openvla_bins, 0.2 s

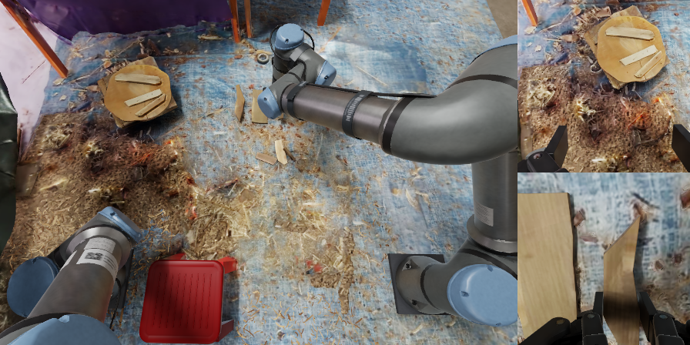R 81 -258 915, 0 33 94, 100 6 -2, 33. L -535 -174 432, 0 -13 99, 100 -2 -1, 88. Camera 821, -1 -33 -95

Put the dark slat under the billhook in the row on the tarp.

128 128 128 128 128 128 1 128 128 128 128 128 128 255
